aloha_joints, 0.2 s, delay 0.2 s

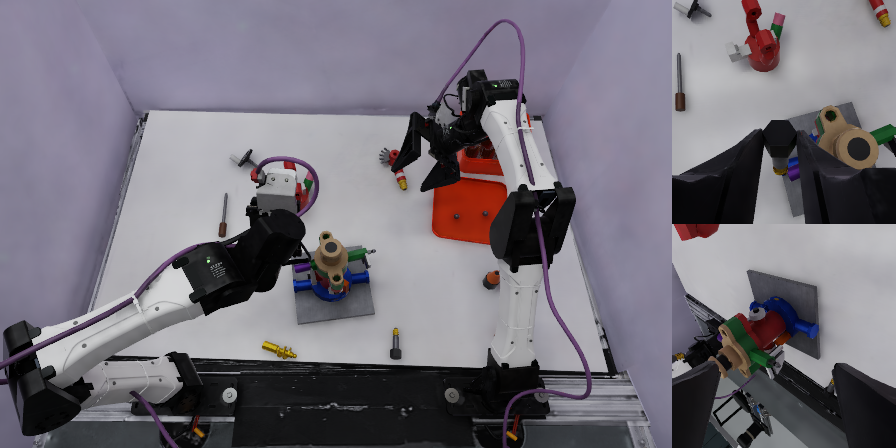R joints 5 129 130 -83 -40 13, 410 -148 196, 4 66 -75, -6 -75 -66, 81. L joints -57 65 60 -30 -43 -29, 256 101 259, 90 -12 -42, -12 -99 4, 24. Camera -166 15 965, 51 0 -86, 0 -100 0
[-0.990, 1.140, 1.056, -0.531, -0.746, -0.500, 0.27, 0.091, 2.257, 2.266, -1.446, -0.704, 0.233, 0.93]

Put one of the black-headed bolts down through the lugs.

[-1.259, 1.081, 0.733, 0.234, -1.008, -0.131, 0.00, 0.091, 2.257, 2.266, -1.446, -0.704, 0.233, 0.94]
